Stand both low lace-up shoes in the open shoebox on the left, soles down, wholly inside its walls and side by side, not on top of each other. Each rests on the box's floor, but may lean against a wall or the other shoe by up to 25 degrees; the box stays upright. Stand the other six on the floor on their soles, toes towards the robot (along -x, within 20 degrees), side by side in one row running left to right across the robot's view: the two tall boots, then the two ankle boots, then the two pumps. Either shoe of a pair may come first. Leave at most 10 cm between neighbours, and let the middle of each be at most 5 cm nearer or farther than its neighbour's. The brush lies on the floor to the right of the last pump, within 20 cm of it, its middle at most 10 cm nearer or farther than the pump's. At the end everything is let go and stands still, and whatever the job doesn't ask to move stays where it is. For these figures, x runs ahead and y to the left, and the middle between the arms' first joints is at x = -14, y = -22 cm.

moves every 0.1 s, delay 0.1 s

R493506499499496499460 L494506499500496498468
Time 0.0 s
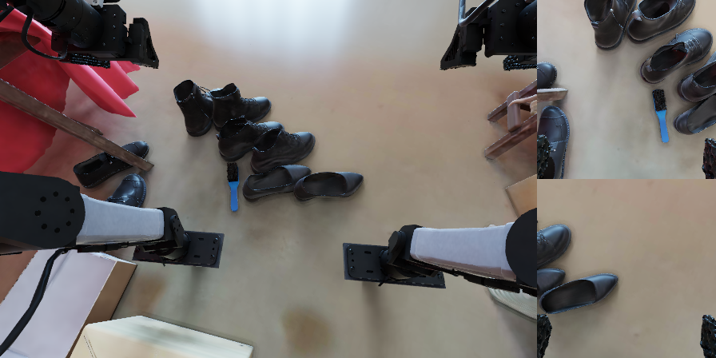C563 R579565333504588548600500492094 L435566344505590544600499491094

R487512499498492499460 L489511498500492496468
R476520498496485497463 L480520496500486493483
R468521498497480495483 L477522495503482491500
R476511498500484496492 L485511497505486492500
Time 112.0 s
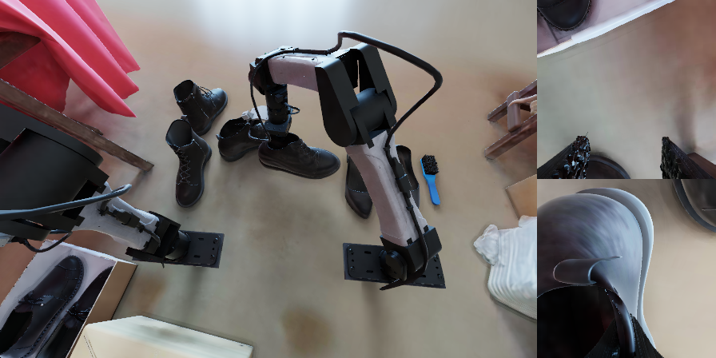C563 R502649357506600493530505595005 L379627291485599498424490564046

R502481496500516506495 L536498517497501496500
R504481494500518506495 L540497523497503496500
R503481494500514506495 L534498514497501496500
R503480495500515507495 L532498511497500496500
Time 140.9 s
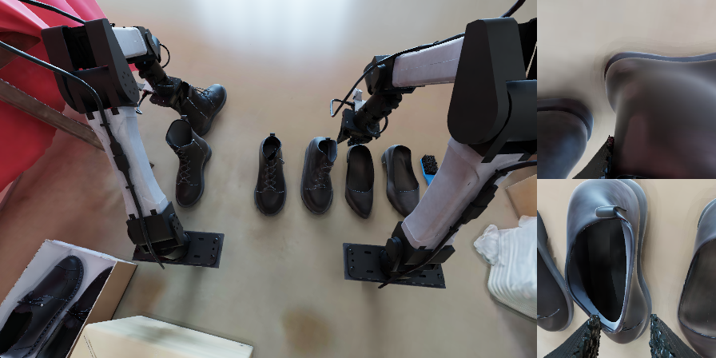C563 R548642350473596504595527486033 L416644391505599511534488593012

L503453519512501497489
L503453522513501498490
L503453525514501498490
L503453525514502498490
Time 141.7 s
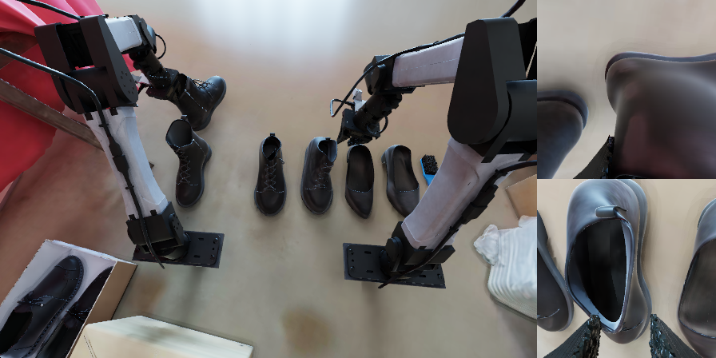C563 R548642350473596504595527486033 L417636394507599515534483592012

L500490505504501500490
L500500503
L500505502
L499505502
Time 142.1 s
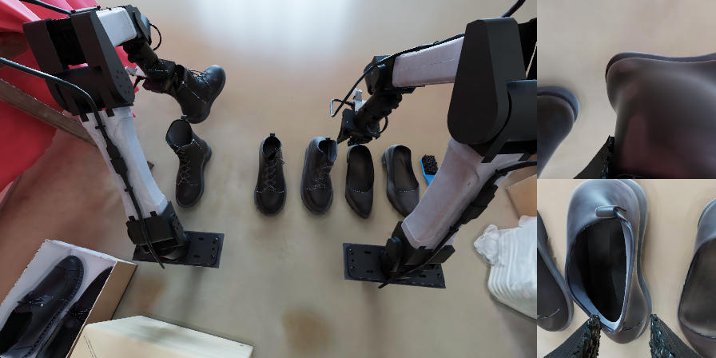C563 R548642350473596504595527486033 L418631395508598520534479591012

L498505502
L498504502
L500501501500504501490
L501497501500508502490
L503494501500515503490
L504491500500521503490
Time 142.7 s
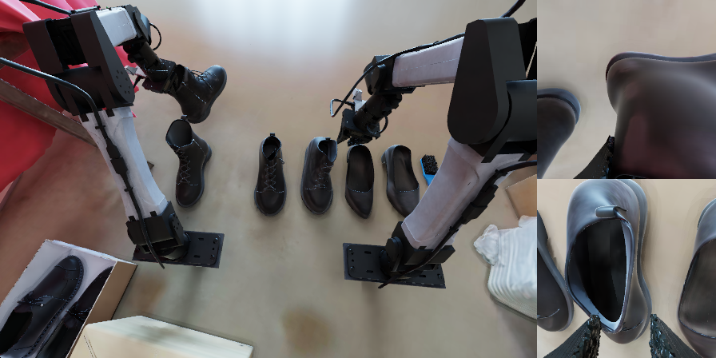C563 R548642350473596504595527486033 L417631395508598520539478590012

L506491498500525503490
L509494494499528503490
L512497492498529503490
L514496491497530503490
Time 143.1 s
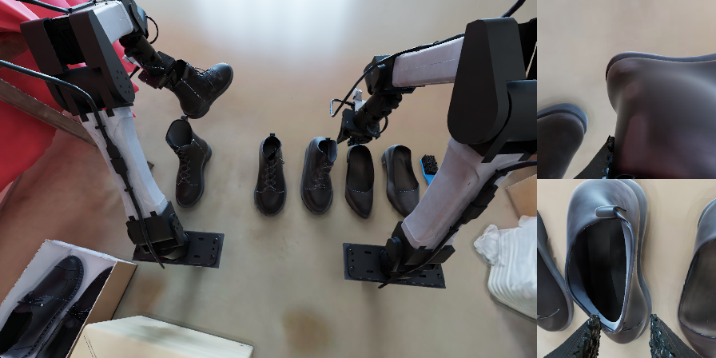C563 R548642350473596504595527486033 L417628397508597522559478578012

L515494492498531502490
L516493494499531502490
L517494493499531501490
L517496490498531500490
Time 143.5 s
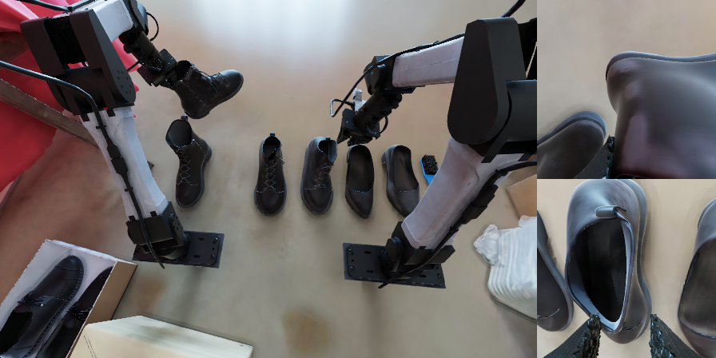C563 R548642350473596504595527486033 L419625397509597521579481558012

L518496489498531500490
L519495489499531499490
L520495489499531499490
L520494488499531499490
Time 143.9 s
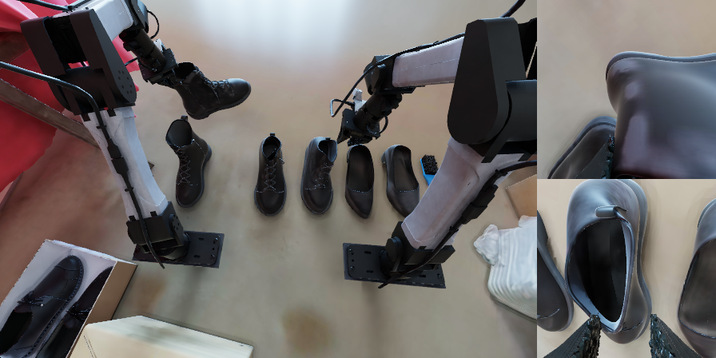C563 R548642350473596504595527486033 L421624397510597520593483532012

L521492488499531498490
L521491487499531498490
L522491486499531497490
L522492484498531497490
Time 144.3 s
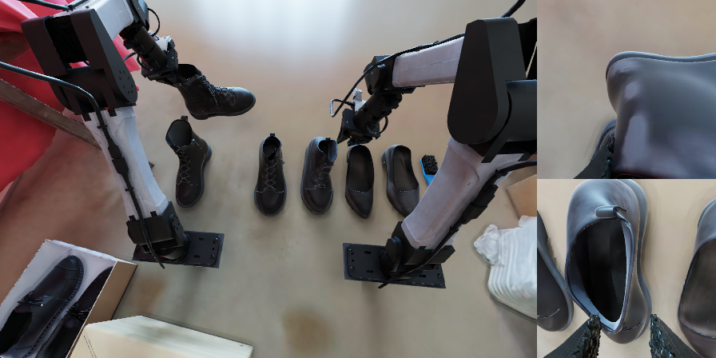C563 R548642350473596504595527486033 L423622397513597520599486504012

L523492483498531496490
L524492482498531496490
L524494480497531495490
L525494479496531495490
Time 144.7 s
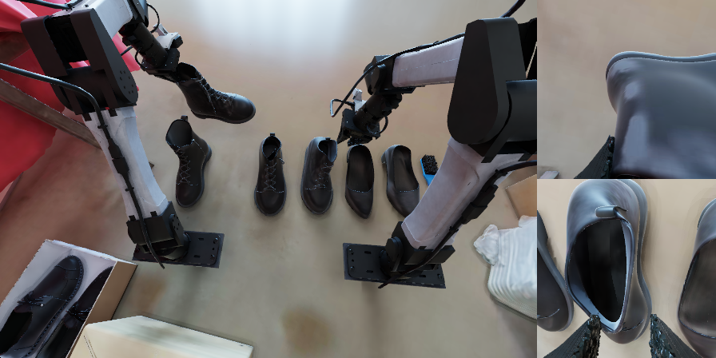C563 R548642350473596504595527486033 L425620398516596521596490474012

L525494477496531495490
L526496476496531494490
L527500474494530494490
L527500472493530494490
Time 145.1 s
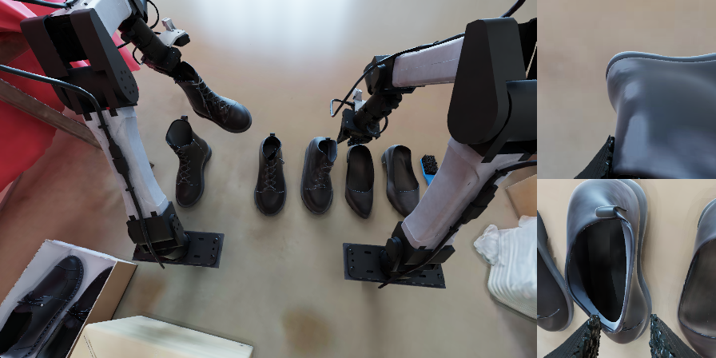C563 R548642350473596504595527486033 L428618398520596521585494447012

L528500471493530493490
L529502470493530493490
L529506467491530493490
L529507465490530493490
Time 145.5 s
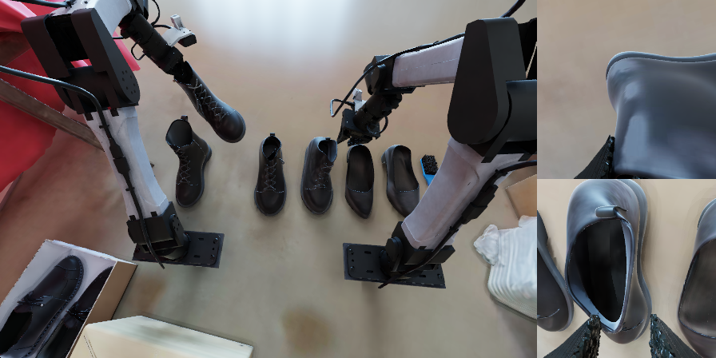C563 R548642350473596504595527486033 L431615397524595520566499425011

L530507463489530493490
L531509462489530494490
L533514458487530495490
L535516454486530496490
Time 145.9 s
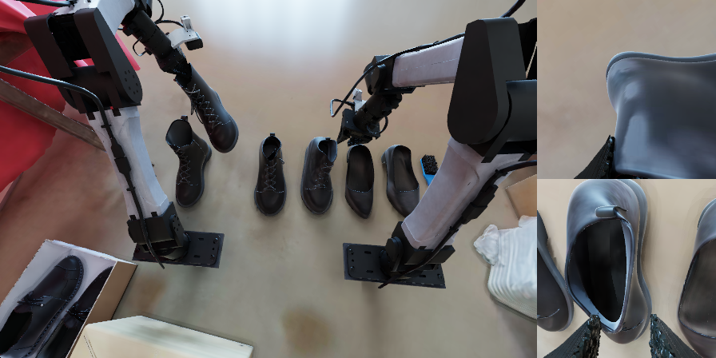C563 R548642350473596504595527486033 L436614395528594517541505409011

L538521448485529498490
L540525441485528501490
L540528437485523505490
L538525441488519509490
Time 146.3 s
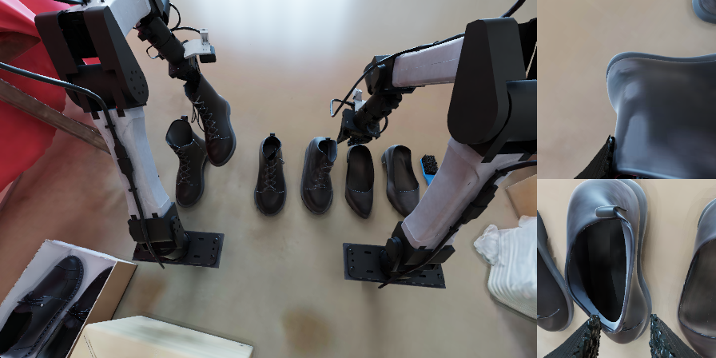C563 R548642350473596504595527486033 L446618389529595508512505401011

L529522450492514511490
L520524459494509513490
L512527464495504515490
L507530467496501517490
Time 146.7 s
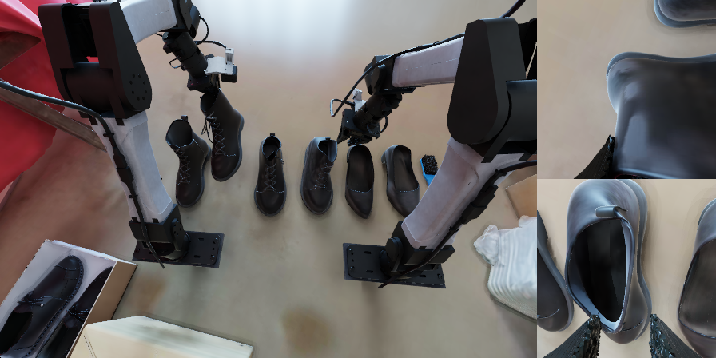C563 R548642350473596504595527486033 L458622380523597506494508401011

L506532468496499518490
L500525471495497515490
L497523471492496512490
L493521470490495510490
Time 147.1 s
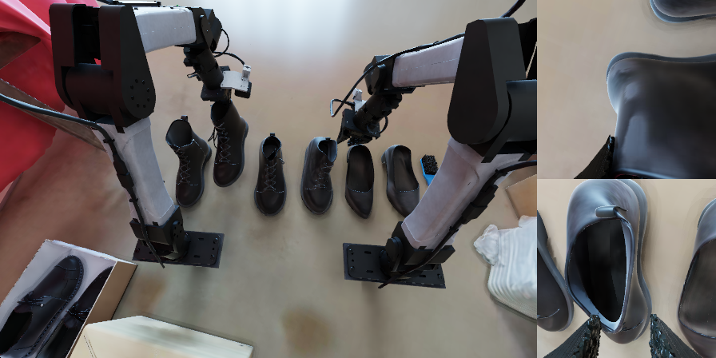C563 R548642350473596504595527486033 L464627377514598511488513402011

L492521467489495510490
L493521463487496510490
L493520462487496509490
L493519463487496509490
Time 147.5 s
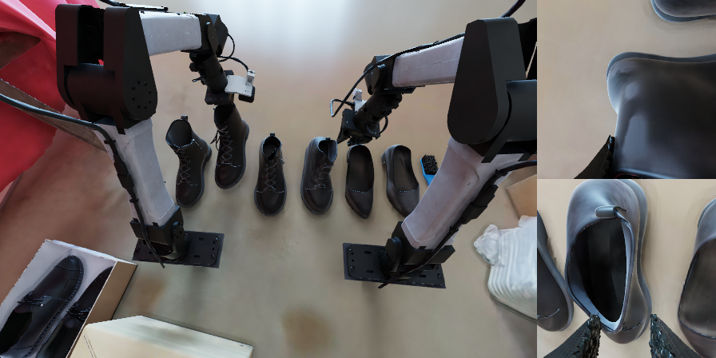C563 R548642350473596504595527486033 L466630376511599512488513402011

L491519464487496509490
L491518464487496509490
L490518464487496509490
L489517465487496509490
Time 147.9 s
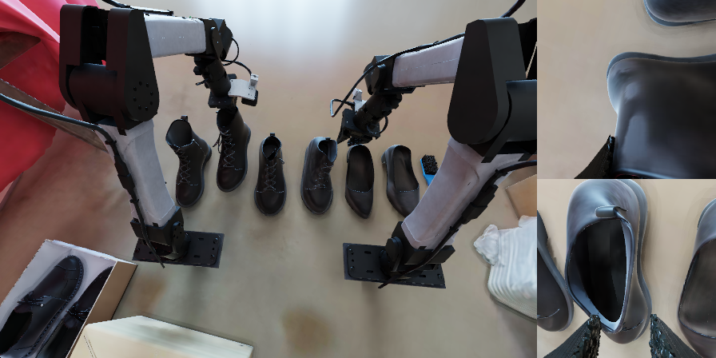C563 R548642350473596504595527486033 L467631374510599511489512401011

L488515467488496509490
L487514468488497508490
L486513468488497508490
L486513468488497508490
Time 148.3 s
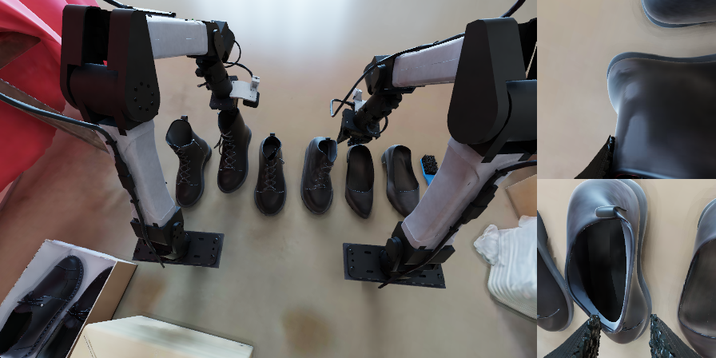C563 R548642350473596504595527486033 L468632373510599511489512401011

L486513468488497508490
L488512470488497508490
L490508475489498506490
L493505479491499504490
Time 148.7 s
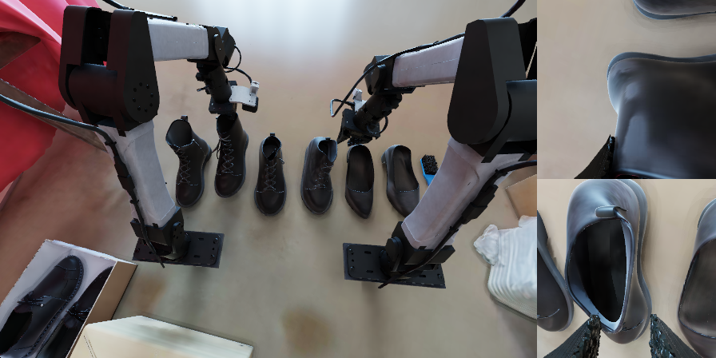C563 R548642350473596504595527486033 L466634370505600508491508401011

L494504482492500503490
L495504485493500502490
L497502489495500501490
L498501493497500501490
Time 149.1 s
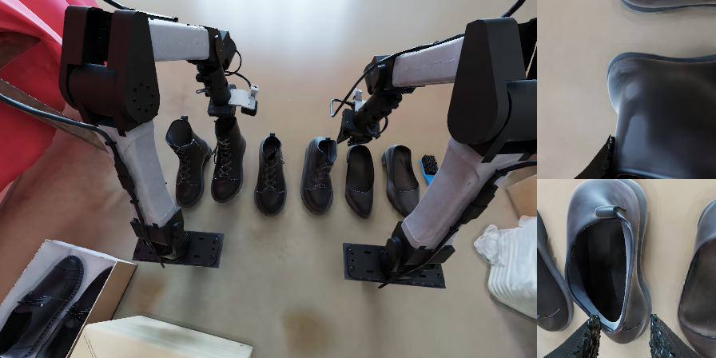C563 R548642350473596504595527486033 L465635367503600503491503400011

L499501496
hold
hold
hold
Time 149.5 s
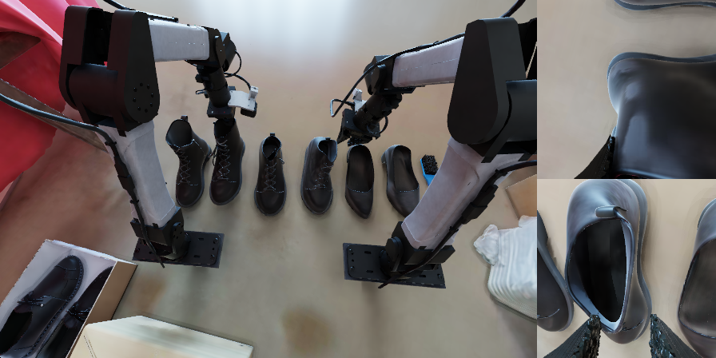C563 R548642350473596504595527486033 L464635366502600501492501400011

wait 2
L502508505502500499490
L502517509505500499490
L502523507504500499490
L502526508504500499490
L503522512505500499490
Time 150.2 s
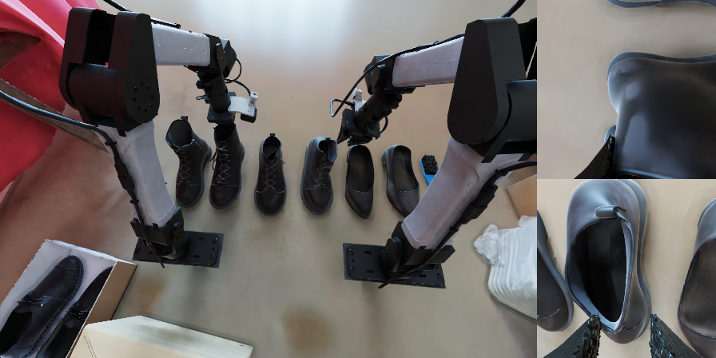C563 R548642350473596504595527486033 L464639363502600500492500400011

L504521513505500499490
L503521511503500499490
L503522509
L502521507
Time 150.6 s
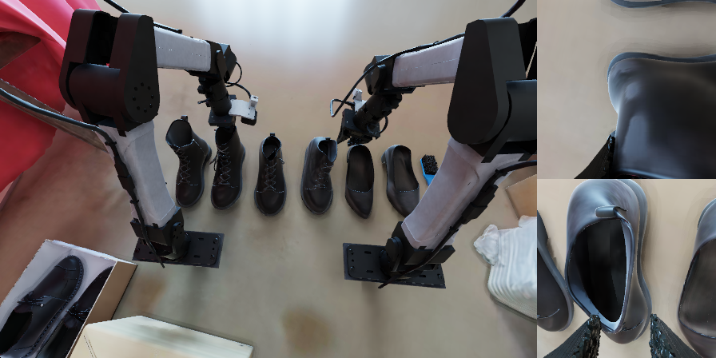C563 R548642350473596504595527486033 L464641364502600502492502400011

L502520507
L502518507500500500535
L502517507500500500535
L502516508501500500526
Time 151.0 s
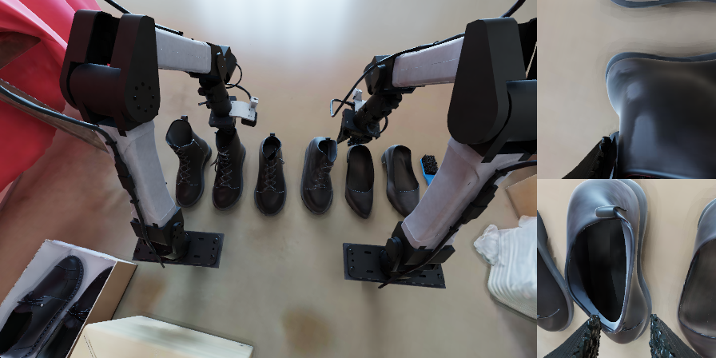C563 R548642350473596504595527486033 L464642364502600503492503400031

L502518503
L502517502
L501515500
L500511496496500500500
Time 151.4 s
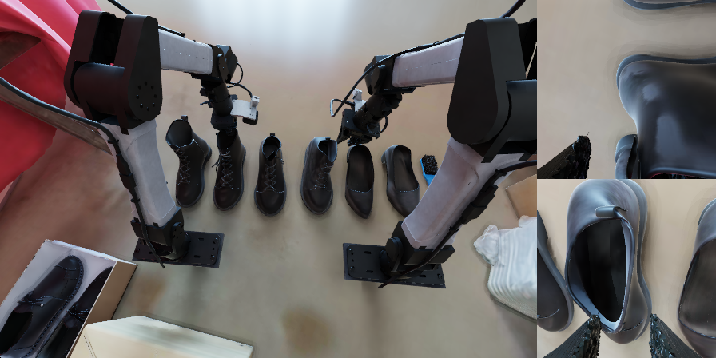C563 R548642350473596504595527486033 L464644367503600505492505401045

L500504498
L501497501
L501485502
L500476502
